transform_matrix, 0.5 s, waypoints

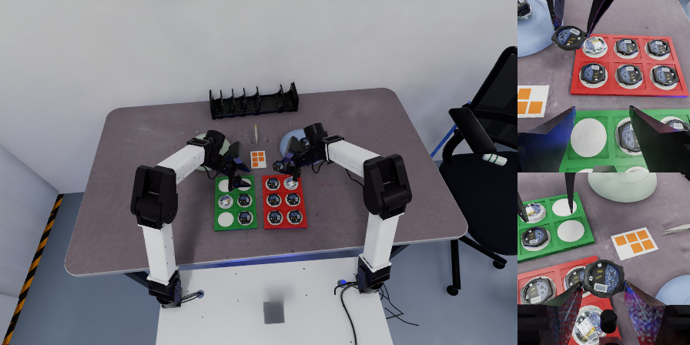R 407 -80 86, 21 66 -72, 95 -31 0, 46. L 365 52 86, -3 -70 -71, -100 1 3, 61. Camera -169 34 919, 55 -2 -83, -6 -100 -1
right matrix: 0.225 0.950 0.214 0.407 0.684 -0.311 0.660 -0.080 0.694 -0.002 -0.720 0.086; gripper: 0.046
left matrix: 0.011 -0.999 -0.032 0.365 -0.713 0.015 -0.701 0.052 0.701 0.031 -0.713 0.086; gripper: 0.061

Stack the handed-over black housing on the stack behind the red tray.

right matrix: 0.463 0.764 0.449 0.477 0.541 -0.645 0.539 -0.233 0.702 -0.007 -0.713 0.091; gripper: 0.033
left matrix: 0.088 -0.994 0.065 0.313 -0.710 -0.108 -0.696 0.085 0.699 0.015 -0.715 0.057
